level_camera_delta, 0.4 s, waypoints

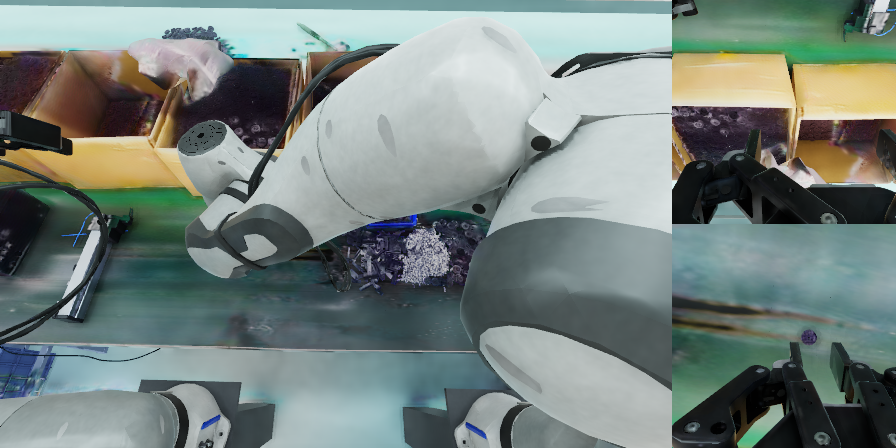R -178 659 297, 0 100 0, -99 0 -11, 28. L -406 333 291, 1 89 46, -100 1 0, 88. Camera 713, 0 89 47, 100 0 0

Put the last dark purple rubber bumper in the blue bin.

R500540502500500500499 L500500500
